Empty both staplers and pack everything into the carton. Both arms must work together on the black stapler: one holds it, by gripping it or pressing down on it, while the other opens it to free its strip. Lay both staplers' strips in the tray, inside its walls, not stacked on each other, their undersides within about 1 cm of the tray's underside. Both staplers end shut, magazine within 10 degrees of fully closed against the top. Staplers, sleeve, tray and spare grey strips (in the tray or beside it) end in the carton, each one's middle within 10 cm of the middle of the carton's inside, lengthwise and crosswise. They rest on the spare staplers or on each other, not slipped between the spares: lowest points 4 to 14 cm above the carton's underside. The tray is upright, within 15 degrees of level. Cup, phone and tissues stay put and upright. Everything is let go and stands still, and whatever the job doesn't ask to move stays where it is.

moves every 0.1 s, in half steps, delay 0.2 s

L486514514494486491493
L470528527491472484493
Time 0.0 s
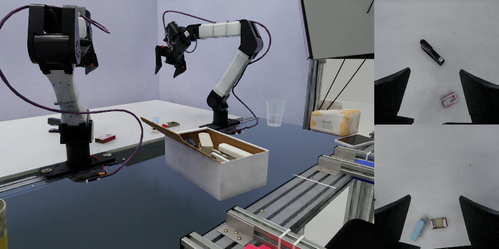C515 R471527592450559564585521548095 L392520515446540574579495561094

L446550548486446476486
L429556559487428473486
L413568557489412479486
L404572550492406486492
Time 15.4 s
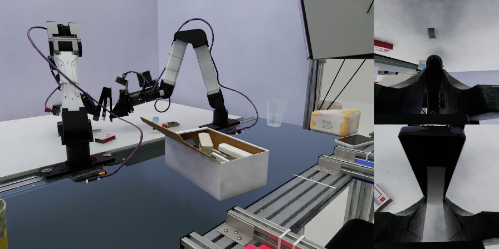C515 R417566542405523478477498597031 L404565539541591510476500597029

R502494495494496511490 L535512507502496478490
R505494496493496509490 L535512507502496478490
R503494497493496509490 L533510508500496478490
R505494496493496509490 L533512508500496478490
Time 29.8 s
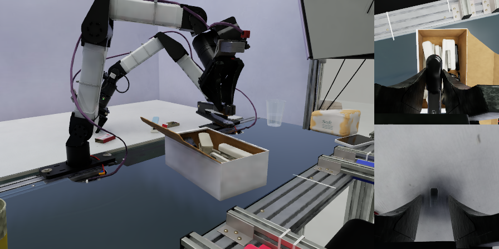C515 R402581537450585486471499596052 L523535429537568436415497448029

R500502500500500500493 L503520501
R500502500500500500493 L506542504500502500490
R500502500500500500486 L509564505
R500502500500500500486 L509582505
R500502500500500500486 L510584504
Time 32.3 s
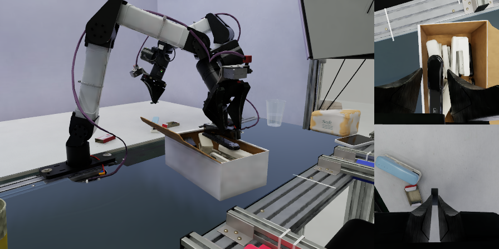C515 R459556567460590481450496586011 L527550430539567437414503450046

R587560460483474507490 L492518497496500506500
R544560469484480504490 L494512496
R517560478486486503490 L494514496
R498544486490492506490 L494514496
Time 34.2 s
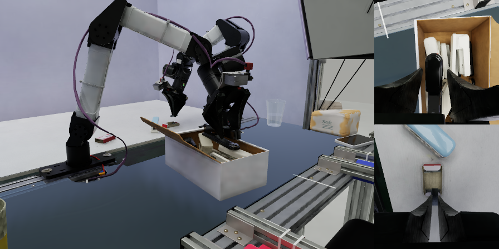C515 R482571563461586468435499576012 L527554430537568437414500450046

R504502494 L494512496
R505502496 L494512496
R505502496 L494512496
R505502496 L494510496
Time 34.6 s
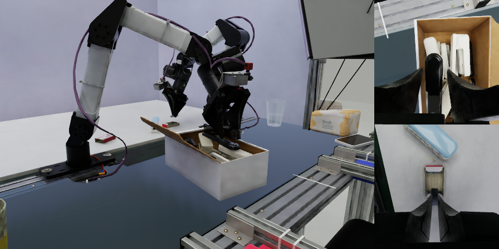C515 R482571563460586467435500576012 L527554430537568437414500450046

R507502495 L495506498
R505502496
R505502496
R505502496
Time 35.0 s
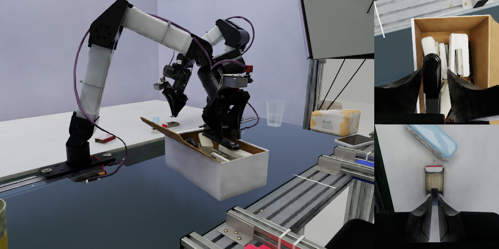C515 R482571563460585466435500576012 L526555430535568436413498450046

R505502496
R505502496
R505502496
R495512493509500485490
R484522492522500474490
R477530492528500467490
R472526505534506471490
R469516525531512485490
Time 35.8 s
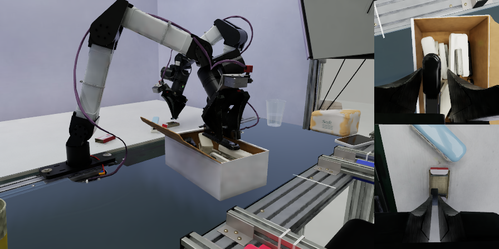C515 R482574559469589466432505574012 L526555430535568435413497450046

R470510532528514495490
R474508532522510500490
R473514530520508502490
R473518530519506503490
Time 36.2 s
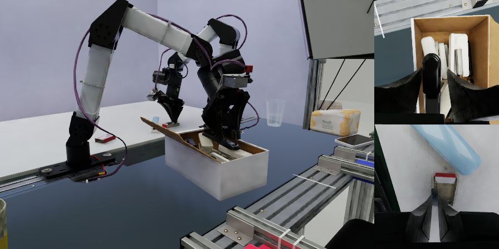C515 R482577557480594471433509574011 L526555430535568435413497450046

R474522532519504505490
R474520532519502505490
R474518532520502507490
R469518530520502507490
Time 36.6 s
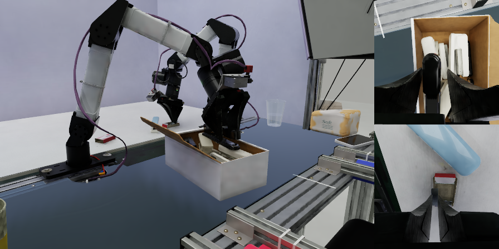C515 R482577557480594471435510575011 L526555430535568435413497450046

R466518527520502507490
R465518525520502507490
R460516523520502507490
R458514524519502510490
R458514524519500510490
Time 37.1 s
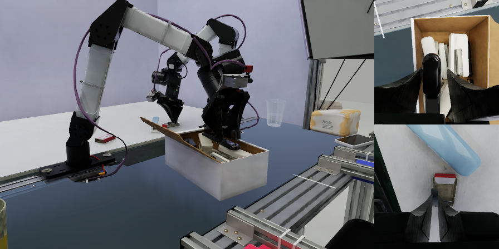C515 R482577557481594472435509576011 L526555430535568435414497450046

R460514525518500512490
R459514526518500512490
R460514525516500513490
R460514525516500513490
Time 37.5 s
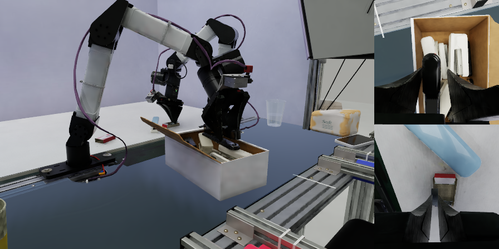C515 R482577557482595473436509576011 L526555430535568435414497450046

R459514526516500513490
R460514525518500512490
R479504513509500507490
R493494503503500503490
R501492497500500500490
R502486499
R502476499
R493476505505500502490
R489476509509500505490
R483480516513500510490
R477482522515500511490
R475486528519500514490
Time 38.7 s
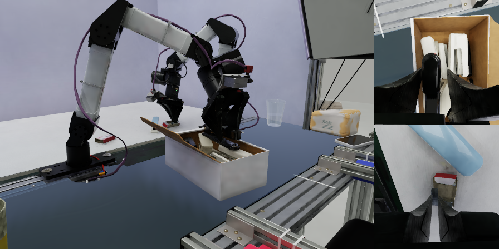C515 R482577556483595473436510576012 L526556430535568435414497450046

R478488526517500510490
R476492527520500511490
R476496527520500511490
R478496526521498513490
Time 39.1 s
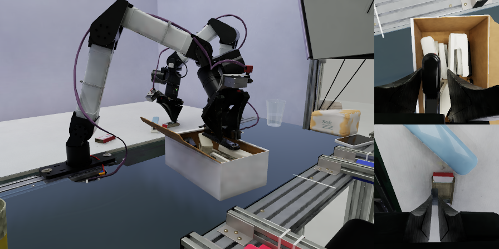C515 R481576557481595475436507576012 L526556430535568435414497450046

R484496524517500510490
R489494520515500509490
R488492518514500507490
R490492517513500505490
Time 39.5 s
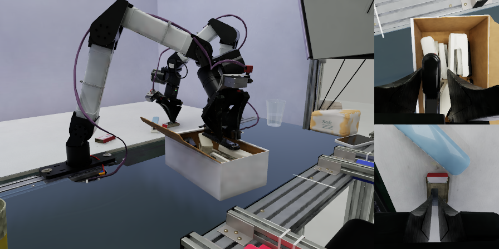C515 R480577559478595478436503577012 L526556430535568435414497450046

R491492515513500505490
R491492515510500504490
R491492515510500504490
R491492515510500504490
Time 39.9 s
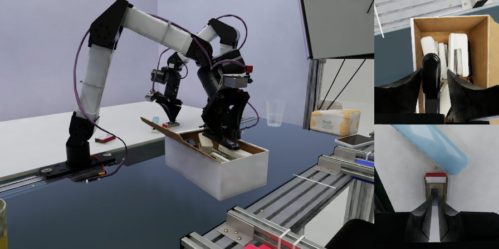C515 R480577559478595479436502577012 L526556430535568435414497450046

R492492512510498504490
R492492512510498504490
R492492512510498504490
R493492514510500504490
R493492514510500504490
R492492512510500504490
R491492510509500505490
R491492510509500505490
R491494510509500505490
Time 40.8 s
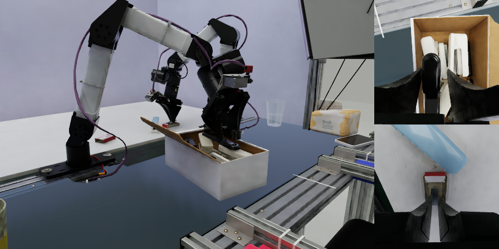C515 R480577560478595480436501577012 L526556430535568435414497450046

R490494508509500505490
R492494507508500503490
R492494507508500503490
R494494507506500504490
R494494507506500504490
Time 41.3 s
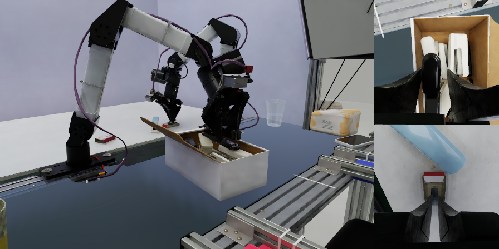C515 R479577560477595481436500577012 L526556430535568435414497450046

R494494507506500504490
R494494507506500504490
R494494507506500504490
R494494507506500504490
R496496506505500502490
R496496506505500502490
R496502506
R496508506503500501490
R496512506502500499490
R498516505501500497490
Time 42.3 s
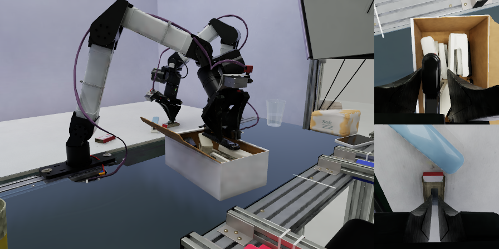C515 R479576560476595481436499577012 L526556430535568435414497450046

R497520503498498496490
R499524503498498494490
R498518501
R498512501
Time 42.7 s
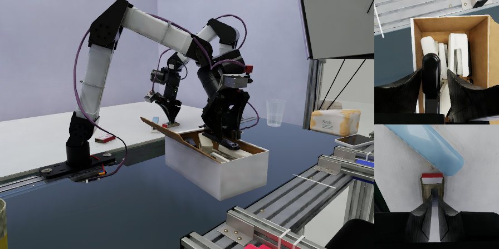C515 R479577560477595481435499576012 L526556430535568435414497450046

R495506498
R492506497
R489506494
R486504493
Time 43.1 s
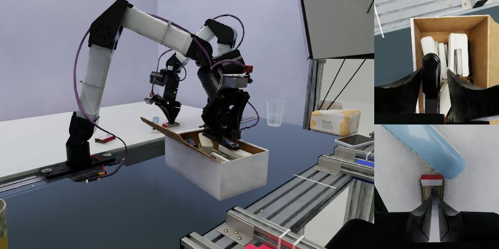C515 R479579561478596481435500576012 L526556430535568435414497450046

R489502494
R487502495
R487502495
R490502496
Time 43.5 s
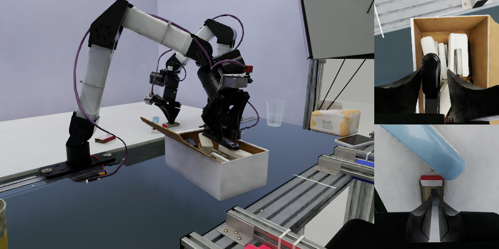C515 R478579561479596481435501576012 L526556430535568435414497450046

R490502496
R490502496
R490502496
R490502496
R490500496 L500482500
R490498497 L500464500
R490498497 L502434499
R490498497 L507404501
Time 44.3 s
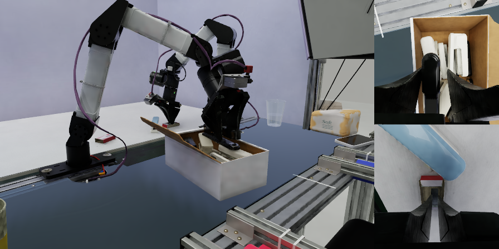C515 R478579561479596481435501576012 L525556430534568435414496450046

R490498497 L510384503502500495524
R490498497 L503380501501500497524
R490498497498502501514 L482392531504484505517
R490498497498502501509 L462408561506468510500
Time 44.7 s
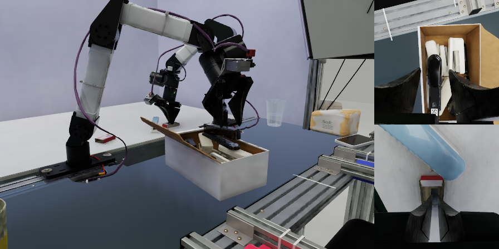C515 R478579561479596481435501576012 L527544430536567435414498450061

R490498496498502501507 L436442602510442520500
R490496497 L424458632513422521500
R488494498 L416472642516410519500
R488494498 L408490641515404522500
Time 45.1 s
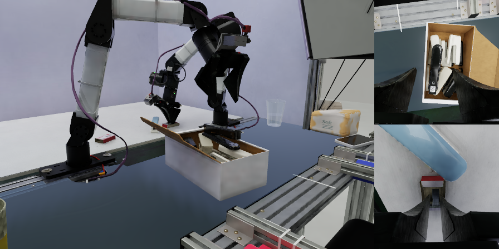C515 R479580560479596481435501576020 L524532436541568440419496441070

R488476498 L407502633513402521500
R488458498 L410506629511400517500
R488430498 L406506625512396513500
R490406497 L405502623514396507500
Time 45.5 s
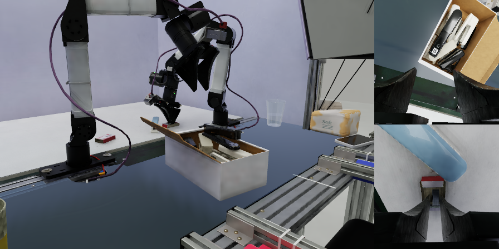C515 R478580560479596481435501576020 L507527458556576468458493410070

R495402509502512504540 L402502614514394503500
R499412518501522502540 L398504611513392499500
R503428544501550502539 L405510610514392497500
R503436570502572504513 L412512613516392496500
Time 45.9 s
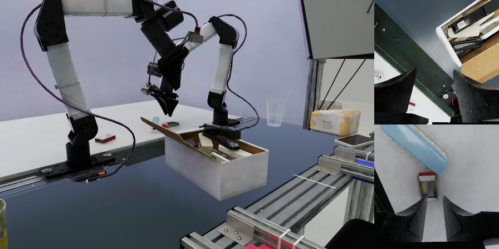C515 R475570561476595482435498576031 L491527471560580495500494400070

R502434594504590509508 L431518627519394492500
R498428602508596514500 L443524642520394492500
R499424604509598518500 L458530666524394490500
R504422604510600520500 L469532683529396491500
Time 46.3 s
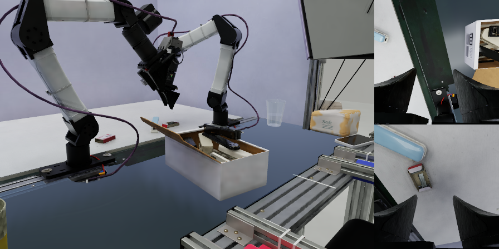C515 R475561570469595490462497593070 L474531485552580530553497415070

R510418608509602522500 L477542704534398488500
R513414611511602526500 L479554718537398489500
R517410612510602530500 L471560715542400487500
R524408611511600532500 L462556710547404487500
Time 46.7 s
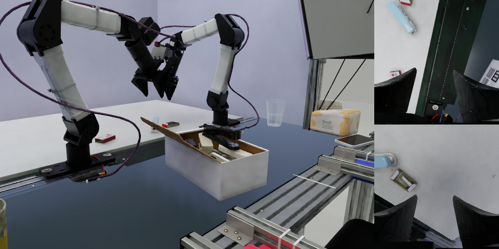C515 R476553582463593506502494600070 L469538503536577553583500444070

R525412609514596533500 L464552672547420487500
R526414606514592533500 L468546643543434489500
R513440596514574529500 L482534600536454492500
R501462588514560524500 L492526575530470494500
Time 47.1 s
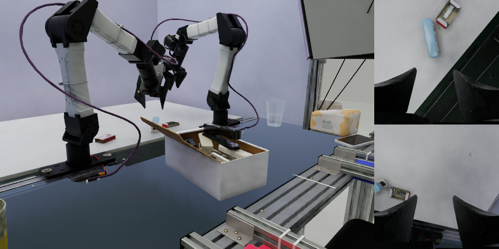C515 R480543598461588528552496585070 L464555530509570571599502485070

R487490574514538518500 L496514554524480496500
R477512566513526512500 L496510543522484500500
R479518554512516508500 L493502535518486501500
R488520544510514504500 L491500530514486503500
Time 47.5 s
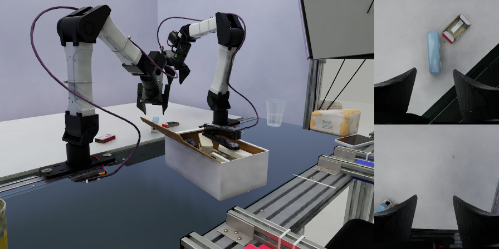C515 R481540606462584539572500570070 L464561537503565576600500496070

R495510535510510503500 L488498524512486504500
R497500529510510503500 L488498522510488504500
R500496526510510503500 L487500521510488504500
R503496523507510501500 L487500521510488504500
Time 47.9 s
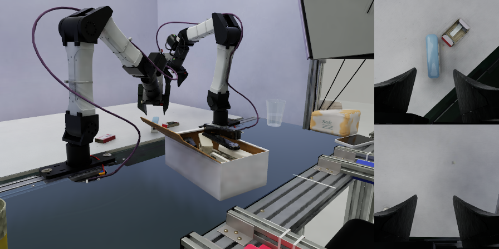C515 R478543610461582542574501567070 L464562539503562578600499497070

R504498520507508501500 L487500521510488504500
R506498519506508500500 L489500520509488505500
R506498519506508500500 L487500521509488505500
R506498519506508500500 L487500521509488505500
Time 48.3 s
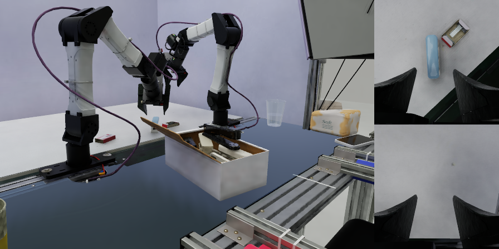C515 R478543611461582542574501567070 L464562539503562578600498497070

R506500519506508500500 L487500521509488505500
R506498519506508500500 L487500521509488505500
R505500517506508500500 L487500521509488505500
R506500515504508500500 L488498518509490505500
R505500513504506500500 L491492515508492503500
R505500513504506500500 L496488510507494501500
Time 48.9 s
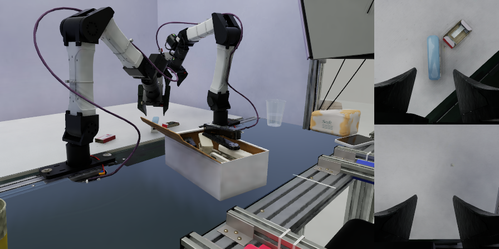C515 R478543612461581543575500567070 L464563540501562579600500499070

R505500513504506500500 L497490508506496500500
R505500513504506500500 L499492507
R505498513504506500500 L500494504
R505498513504506500500 L499494503
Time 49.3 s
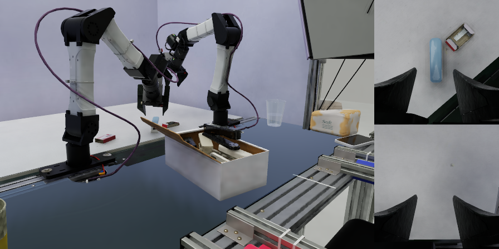C515 R478543612461581544575500567070 L463563541499560580600501501070

R505498511504506500500 L498496501
R504498509 L498498501
R504498509
R504498509
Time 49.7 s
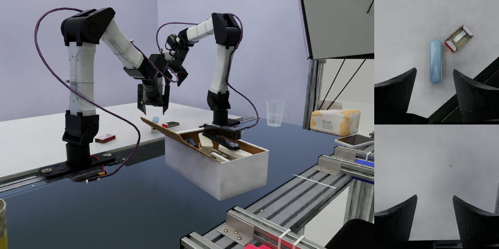C515 R478543612461581544575500566070 L463562541499559581600500501070

R503498507
R503498507
R503498507
R503498507
R503498507
R503498507
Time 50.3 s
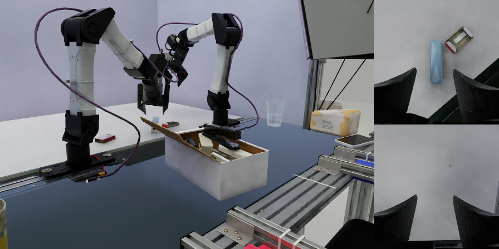C515 R478543612462581545575500566070 L463562541498559581600500502070

R502498506
R502498504
hold
hold
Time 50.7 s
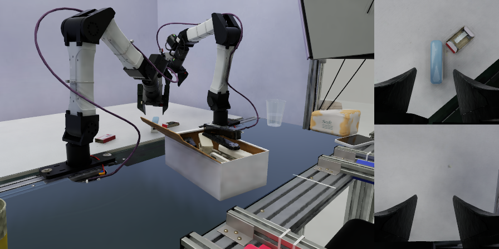C515 R478543613462580546576499565070 L463562541498559581600500502070

hold
L501510519
L501522540
L501534551
L502534558
L510518550503504497500
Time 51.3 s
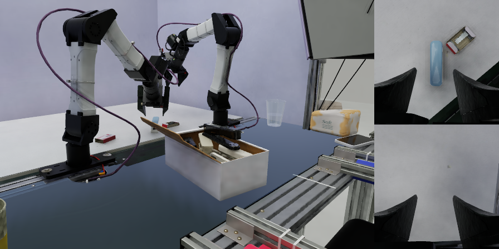C515 R479543613462580546577499564070 L463564542497559581600501503070

L516508543507506495500
L518508534507506495500
L515516526507506497500
L513510521506506498500
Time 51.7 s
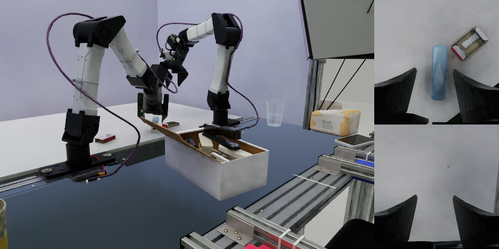C515 R479543613462580546577499564070 L461572547494561579600502506070

L509504516504506498500
L506498510502506499460
L505500507500506500460
L504502505500506500460
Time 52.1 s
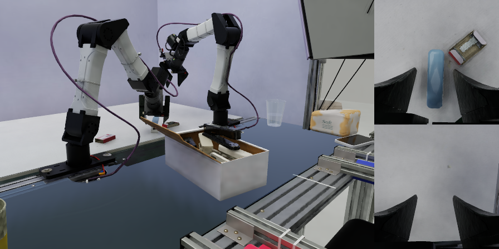C515 R479543613462580546577499564070 L462574549495559581600500506064

L504502505498506501468
L502502504498506501472
L502502504498506501473
L502502504498506501473
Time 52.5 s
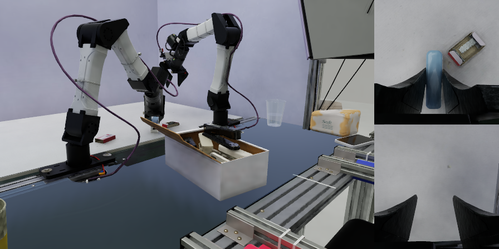C515 R479543613462580546577499564070 L462574549496558581600500505028

L504470505498506501490
L505436507498506501490
L496414506493502494490
L488394507492496486490
L475414508487486473490
L465450504480476461490
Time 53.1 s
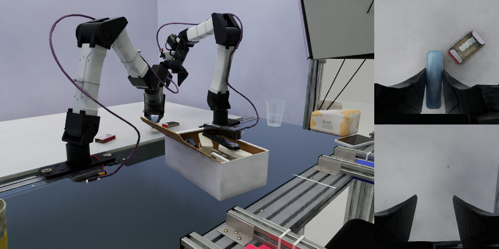C515 R479543613462580546577499564070 L462573549496561579600501505028

L463490494470470454490
L462510485466468449490
L470506484465464447490
L475500486467462445490
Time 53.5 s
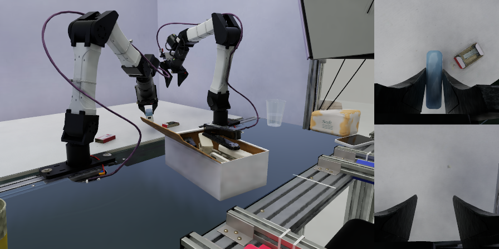C515 R479543613462580546577499564070 L455565551495568573597487518028

L478498488468460442490
L479500485466458443490
R471510497501490508492 L478502479463454442490
R441520494502480516492 L480498478463452442490
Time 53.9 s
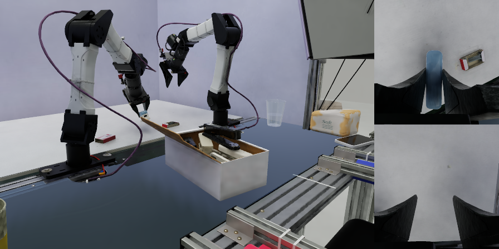C515 R479543613462580546577499564070 L447567549499579562586470541028

R397530481506464530494 L482490477463450442490
R361534472508450540500 L480486478463450442490
R340532457511440547500 L482482477462448440490
R336526448512436551500 L481478475461446440490
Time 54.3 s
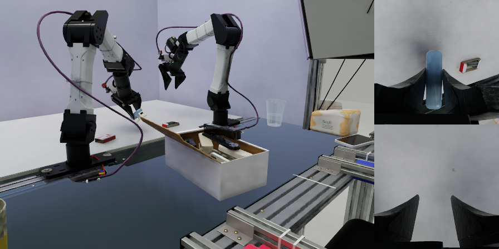C515 R476546613458579545574501567063 L442568547504586551567460563028

R348512435516432556500 L483474474460444439490
R354500421517430558500 L484470476460442439490
R369492407519428557500 L486464476460440439490
R382486395519428557500 L485462474459440437490
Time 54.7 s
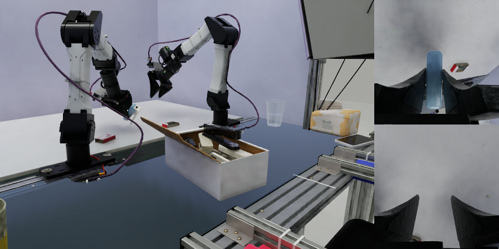C515 R455556603431566529550514586063 L434566545514592538532460586028

R402480380520426559500 L486456476459438437490
R417478372520426559500 L484454476458438435490
R439472361519424557500 L483454479459438437490
R456466354520424559500 L484454483459440437490
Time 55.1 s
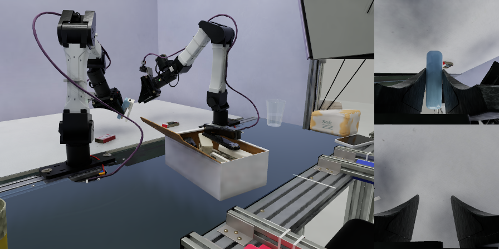C515 R441560587412548507517518597063 L428563543525592530495471595028

R475466355519426557500 L492472490465452445490
R491468357518428555500 L499490498470462452490
R500484383517440547500 L510510504479476463490
R502496409517452541500 L515520509487486473490
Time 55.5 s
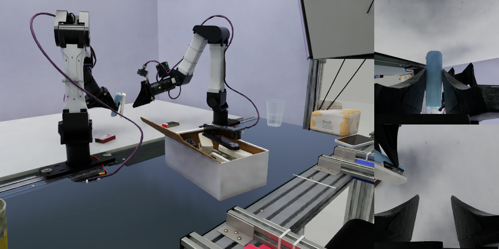C515 R437561567407528479482514597063 L422560543537589525463489592028

R499508444513468531500 L515514511494494479490
R497516467512478523500 L513508512498496484490
R494510481510486520500 L515500505498498484490
R494506485509488516500 L515494500498498486490
